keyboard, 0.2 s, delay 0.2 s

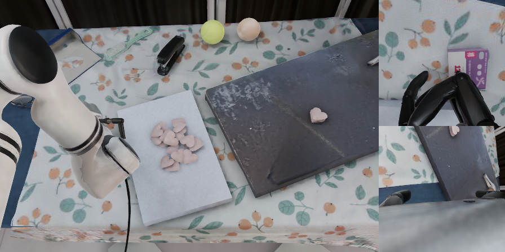R 445 599 285, -42 74 52, 12 -53 84, 97, tips -17 71 142, -22 155 140, -27 82 85, -45 82 84, -55 84 62. L -301 684 373, -7 99 -16, -23 14 96, 48, tips 31 89 122, 48 128 134, 39 81 78, 58 80 75, 65 81 53. Camera 740, -6 86 51, 100 7 0

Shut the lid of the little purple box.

R> x1 L> r1 w1 z8
